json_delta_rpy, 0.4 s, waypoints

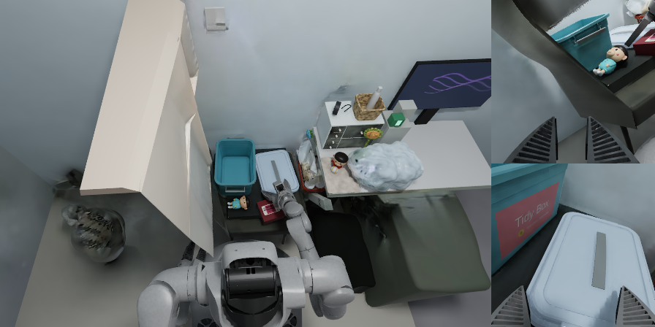R 524 -164 30, 73 14 -67, 35 -92 18, 119. L 242 200 88, 90 -16 -40, -33 -85 -41, 38. Camera -128 21 1352, 52 -3 -86, -5 -100 1

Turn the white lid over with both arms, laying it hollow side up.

{"right": {"position": {"x": -6.8, "y": -4.1, "z": 19.9}, "rotation": {"roll": -0.2, "pitch": -0.1, "yaw": 0.1}}, "left": {"position": {"x": -0.9, "y": -18.6, "z": -14.9}, "rotation": {"roll": 3.7, "pitch": -2.5, "yaw": -3.9}, "grip": 0.29}}
